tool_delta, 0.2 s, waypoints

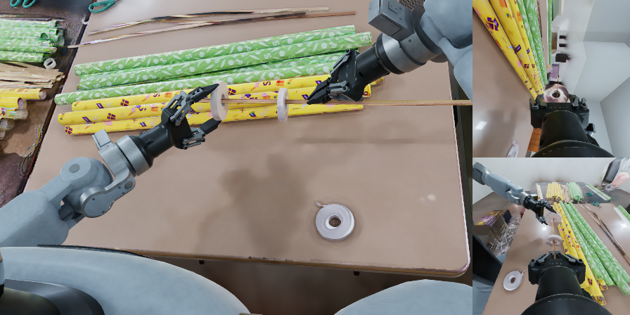R -29 685 506, -74 66 13, 18 0 98, 6. L -203 692 540, 78 15 61, 5 -98 18, 75. Camera 845, -21 84 50, 97 24 0

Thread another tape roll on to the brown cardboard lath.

R500500500500500500494 L454502538499499500483
